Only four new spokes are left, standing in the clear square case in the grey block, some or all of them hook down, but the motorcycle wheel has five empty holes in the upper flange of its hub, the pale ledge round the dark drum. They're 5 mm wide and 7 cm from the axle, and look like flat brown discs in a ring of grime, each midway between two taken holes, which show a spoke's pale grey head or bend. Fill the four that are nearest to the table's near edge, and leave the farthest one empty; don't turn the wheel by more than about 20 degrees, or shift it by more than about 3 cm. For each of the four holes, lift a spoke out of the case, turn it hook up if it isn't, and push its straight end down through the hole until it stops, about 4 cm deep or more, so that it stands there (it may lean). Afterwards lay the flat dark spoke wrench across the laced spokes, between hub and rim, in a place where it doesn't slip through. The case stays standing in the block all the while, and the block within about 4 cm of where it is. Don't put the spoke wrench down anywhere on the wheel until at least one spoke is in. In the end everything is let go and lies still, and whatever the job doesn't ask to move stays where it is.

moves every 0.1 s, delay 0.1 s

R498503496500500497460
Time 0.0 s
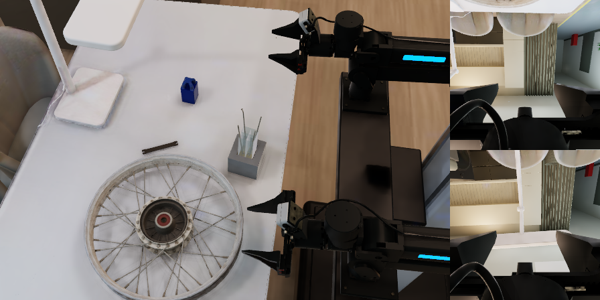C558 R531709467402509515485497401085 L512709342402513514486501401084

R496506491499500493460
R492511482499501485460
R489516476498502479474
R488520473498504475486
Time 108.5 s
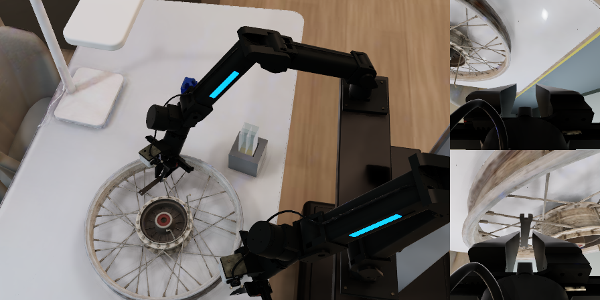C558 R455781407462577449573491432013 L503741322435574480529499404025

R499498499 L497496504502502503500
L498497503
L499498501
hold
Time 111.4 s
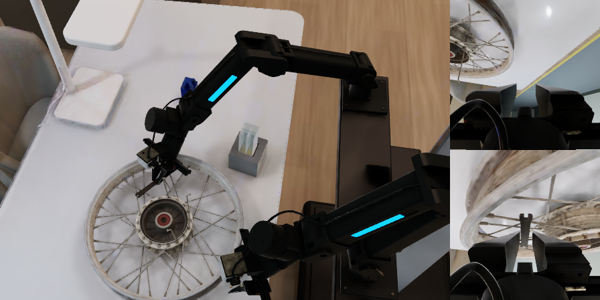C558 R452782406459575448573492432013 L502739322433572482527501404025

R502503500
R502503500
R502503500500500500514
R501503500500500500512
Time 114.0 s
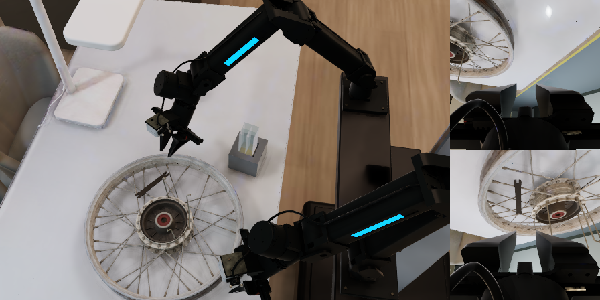C558 R462756414460575448573491432024 L502739322433572482527501404025

R499495501
R499496501
R499497501
R500498500
R500498500
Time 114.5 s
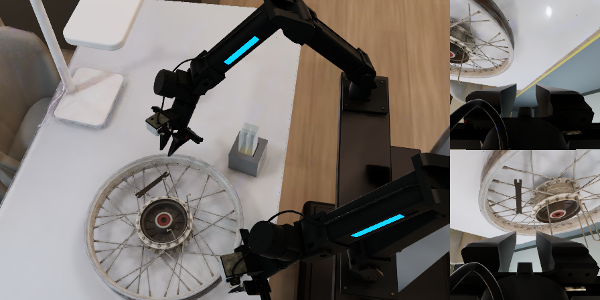C558 R462756414460575448573491432024 L502739322433572482527501404025

hold
hold
hold
hold
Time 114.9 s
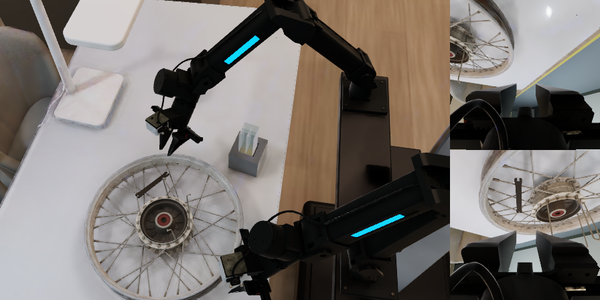C558 R461755414460575447573492432024 L502739322433572482527501404025

hold
hold
hold
hold
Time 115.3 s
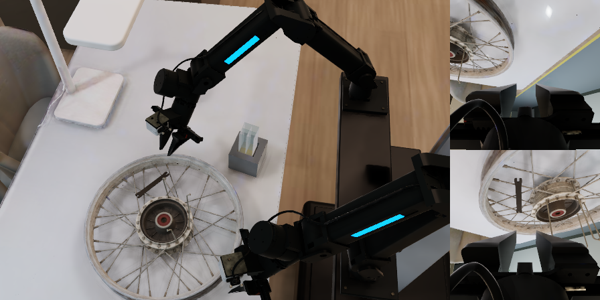C558 R462755414460575447573492432024 L502739322433572482527501404025

hold
hold
hold
hold
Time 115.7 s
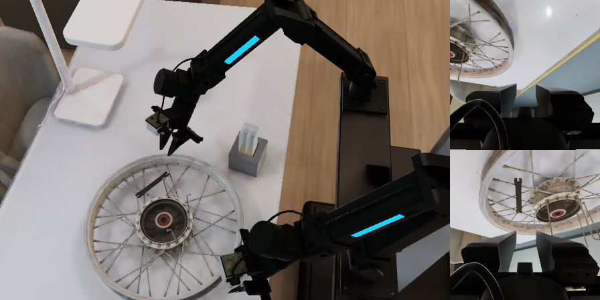C558 R462755414460575447573492432024 L502739322433572482527501404025

hold
hold
hold
hold
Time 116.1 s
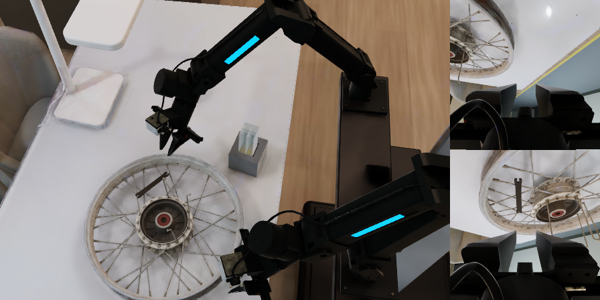C558 R462755414460575447573492432024 L502739322433572482527501404025

done
